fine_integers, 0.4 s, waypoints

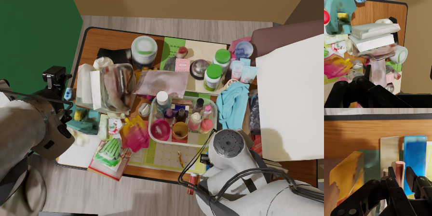R 256 -204 46, -3 -13 -99, 11 98 -14, 23. L 380 231 371, 57 -5 -82, 82 -6 57, 87. Camera 148 -10 1034, 29 1 -96, 4 -100 0
25639,-20370,4609,-1736,-31033,2118,2270,37951,23086,37134,19346,17937,5533,8720

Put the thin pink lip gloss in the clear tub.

25800,-20230,4187,-1717,-31057,2069,2249,37949,23088,37135,19346,17938,5537,8758
